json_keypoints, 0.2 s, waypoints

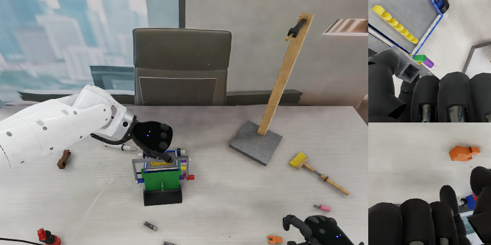R 280 -302 48, 5 71 -70, -100 7 0, 25, tips -18 -131 192, -9 -162 192, -19 -117 104, -8 -115 99, 5 -116 88. L 480 48 134, -2 0 -100, 10 -99 0, 17, tips -13 143 197, -10 163 190, -13 122 113, 1 121 103, 13 122 90. Camera 90 -16 695, 69 -1 -73, -2 -100 0
{"right": {"points": [273.8, -386.8, 132.1, 302.6, -303.1, 47.9, 257.6, -299.9, 47.8], "thumb": [-17.6, -130.5, 191.8], "index": [-8.6, -161.5, 192.0], "middle": [-19.1, -117.4, 104.4], "ring": [-8.4, -115.4, 98.6], "little": [4.8, -116.2, 87.9]}, "left": {"points": [482.0, 47.6, 253.6, 482.0, 29.8, 133.5, 478.3, 66.3, 133.7], "thumb": [-13.0, 142.7, 196.9], "index": [-10.4, 162.5, 189.7], "middle": [-13.0, 121.9, 113.4], "ring": [1.2, 121.1, 102.7], "little": [13.2, 122.0, 90.4]}}

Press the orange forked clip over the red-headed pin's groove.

{"right": {"points": [274.9, -382.4, 124.2, 305.3, -298.8, 40.2, 257.1, -295.3, 40.0], "thumb": [-17.2, -131.0, 191.6], "index": [-8.3, -160.9, 191.6], "ring": [-8.5, -115.4, 98.5]}, "left": {"points": [482.2, 47.8, 253.5, 481.5, 38.4, 133.5, 479.4, 58.2, 133.6], "thumb": [-13.7, 143.1, 196.9], "index": [-10.6, 162.8, 189.9]}}
